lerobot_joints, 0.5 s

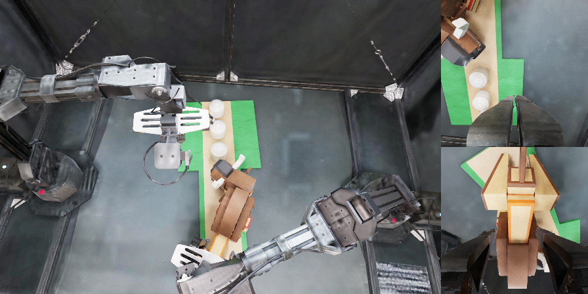R joints 29 48 -54 -19 115 -46, -170 -15 137, 41 -17 -89, 36 93 -2, 55. L joints 7 3 -8 1 95 87, 47 99 253, 1 0 -100, -14 99 0, 0. Camera -260 -17 867, 44 2 -90, 8 -100 1
{"right_j1.pos": 29.1, "right_j2.pos": 47.8, "right_j3.pos": -54.0, "right_j4.pos": -19.4, "right_j5.pos": 115.4, "right_j6.pos": -46.4, "right_grip.pos": 87, "left_j1.pos": 6.8, "left_j2.pos": 3.1, "left_j3.pos": -8.4, "left_j4.pos": 1.2, "left_j5.pos": 95.0, "left_j6.pos": 87.4, "left_grip.pos": 0}

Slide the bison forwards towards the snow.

{"right_j1.pos": 27.9, "right_j2.pos": 44.2, "right_j3.pos": -45.3, "right_j4.pos": -17.8, "right_j5.pos": 108.6, "right_j6.pos": -44.9, "right_grip.pos": 88, "left_j1.pos": 6.8, "left_j2.pos": 3.1, "left_j3.pos": -8.4, "left_j4.pos": 1.2, "left_j5.pos": 95.0, "left_j6.pos": 87.4, "left_grip.pos": 0}
